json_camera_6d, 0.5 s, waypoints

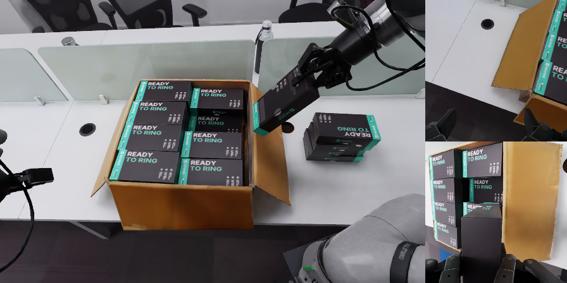R 225 -142 614, -54 45 71, 84 34 42, 41. L -409 95 549, -8 12 99, 96 -27 11, 89. Camera 859, -6 -55 -83
{"right": {"position": [0.225, -0.142, 0.614], "rotation": [0.057, -0.825, 0.562, 0.840, 0.344, 0.420], "gripper": 0.041}, "left": {"position": [-0.409, 0.095, 0.549], "rotation": [-0.283, -0.954, 0.096, 0.956, -0.272, 0.113], "gripper": 0.089}}

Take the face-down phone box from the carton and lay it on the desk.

{"right": {"position": [0.396, -0.019, 0.639], "rotation": [0.043, -0.834, 0.551, 0.529, 0.487, 0.695], "gripper": 0.000}, "left": {"position": [-0.409, 0.095, 0.548], "rotation": [-0.283, -0.954, 0.096, 0.956, -0.272, 0.113], "gripper": 0.089}}
